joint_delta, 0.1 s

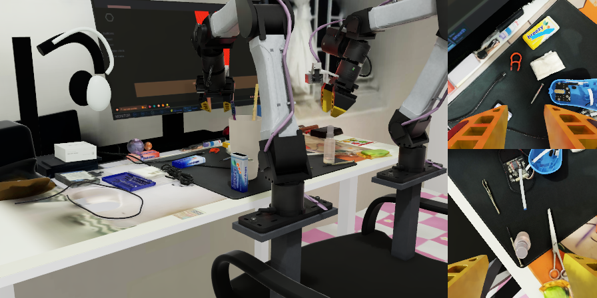R joints 0 65 53 -64 -18 -52, 214 -167 146, 22 31 -92, 82 -58 0, 76. L joints -17 108 89 -42 15 24, 433 45 149, 38 -38 -84, -70 -71 1, 36. Camera -611 876 366, 75 -61 -24, -63 -77 0

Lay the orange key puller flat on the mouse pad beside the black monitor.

R500500500500500500501 L486441579341445426501
